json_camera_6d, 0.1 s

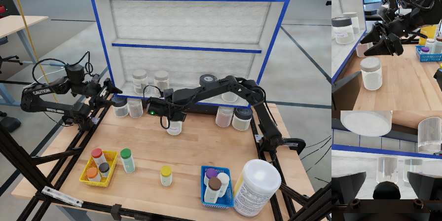R 6 -45 879, -14 -33 93, -98 15 -9, 80. L -216 -59 809, 97 23 -2, -17 65 -74, 79. Camera 740, -2 -75 -66
{"right": {"position": [0.006, -0.045, 0.879], "rotation": [0.107, 0.934, 0.342, -0.985, 0.147, -0.094], "gripper": 0.080}, "left": {"position": [-0.216, -0.059, 0.809], "rotation": [0.156, -0.727, -0.668, -0.170, 0.647, -0.744], "gripper": 0.079}}

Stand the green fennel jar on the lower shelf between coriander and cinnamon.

{"right": {"position": [0.032, 0.020, 0.876], "rotation": [0.096, 0.898, 0.430, -0.982, 0.156, -0.108], "gripper": 0.080}, "left": {"position": [-0.216, -0.059, 0.809], "rotation": [0.157, -0.727, -0.669, -0.168, 0.647, -0.743], "gripper": 0.080}}
